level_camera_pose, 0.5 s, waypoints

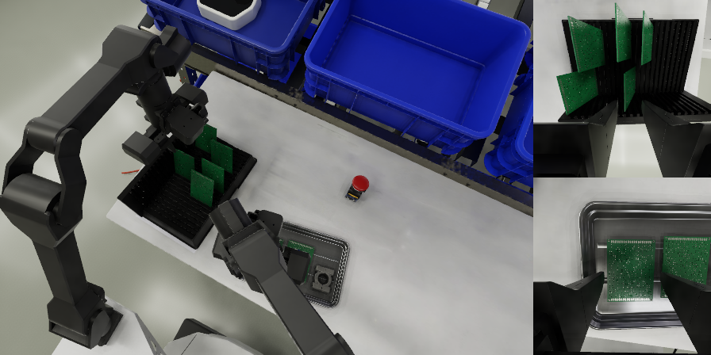R 5 743 132, 12 97 22, 95 -5 -31, 65. L -182 638 344, 6 99 -13, -54 -8 -84, 27. Camera 770, 1 92 39, 100 -1 0
R501686283512597522595495469065 L455659336506599487446492416027

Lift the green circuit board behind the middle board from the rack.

R502675283511594532597496477072 L455659336506599487446492416028
